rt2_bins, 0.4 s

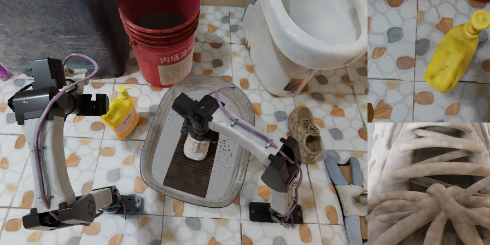R 265 -7 150, 16 -6 -99, -24 -97 2, 80. L 274 363 323, 49 3 -87, 4 -100 -1, 94. Camera -49 47 922, 42 1 -91, 5 -100 1

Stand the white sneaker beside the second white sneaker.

0 134 104 187 111 73 135 146 128 128 128 128 128 128 0
